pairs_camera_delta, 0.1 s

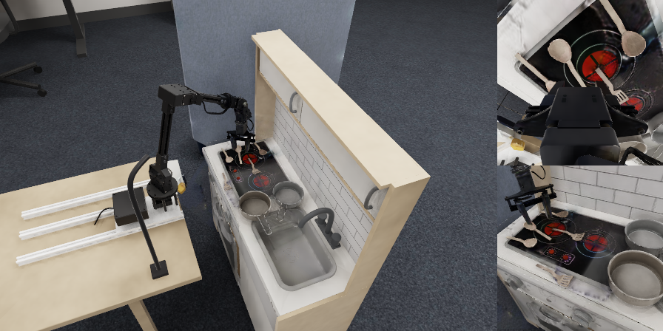R -28 -65 1210, -1 86 52, 96 15 -24, 41. Camera 864, 0 -71 -71

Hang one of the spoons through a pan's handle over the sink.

position x=-5 y=-12 z=+17 rotation rx=-0.4 ry=-8.0 rz=-6.7 grip=+1
